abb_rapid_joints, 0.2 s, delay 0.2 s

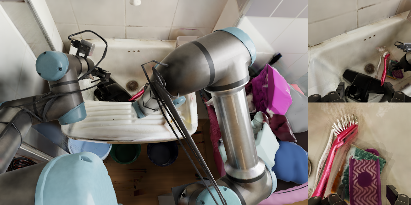R joints -74 -141 -116 -11 87 -127, 550 -222 -212, 5 -4 -100, -60 -80 0, 74. L joints -85 -100 -126 -18 69 -143, 561 47 120, 44 -32 -84, -60 -80 0, 71. Camera 83 7 862, 37 -18 -91, -22 -97 10
T_ROB_R: MoveAbsJ [-73.7,-141.2,-116.1,-10.6,86.9,-126.7], vmax, fine, tool0;
T_ROB_R: g_MoveTo 74.5;
T_ROB_L: MoveAbsJ [-85.4,-99.9,-126.4,-17.6,69.0,-143.5], vmax, fine, tool0;
T_ROB_L: g_MoveTo 71.3;

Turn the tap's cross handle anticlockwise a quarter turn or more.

T_ROB_R: MoveAbsJ [-71.7,-124.4,-120.5,-21.1,83.9,-124.0], vmax, fine, tool0;
T_ROB_R: g_MoveTo 34.9;
